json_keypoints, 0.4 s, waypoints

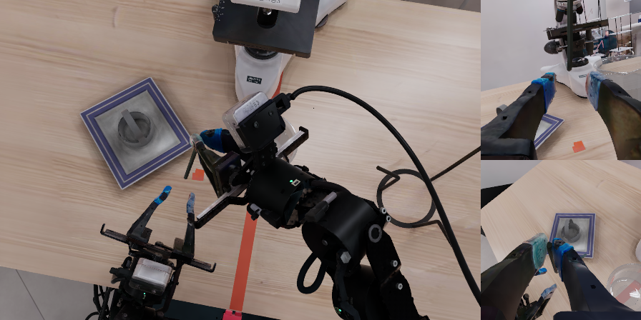R 278 68 280, 43 79 -44, 76 -58 -29, 5. L 233 101 144, 94 -19 29, -14 -97 -18, 27. Camera 130 -3 815, 24 4 -97, 17 -99 0
{"right": {"points": [226.0, -26.7, 333.2, 268.3, 75.0, 284.0, 287.5, 60.4, 276.7]}, "left": {"points": [120.6, 124.1, 109.0, 229.6, 78.1, 140.0, 236.4, 123.9, 148.4]}}

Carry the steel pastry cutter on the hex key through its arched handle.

{"right": {"points": [226.0, -26.8, 332.9, 270.3, 73.4, 283.1, 285.5, 61.8, 277.4]}, "left": {"points": [146.0, 116.3, 113.6, 255.3, 74.8, 147.3, 260.7, 114.0, 154.3]}}
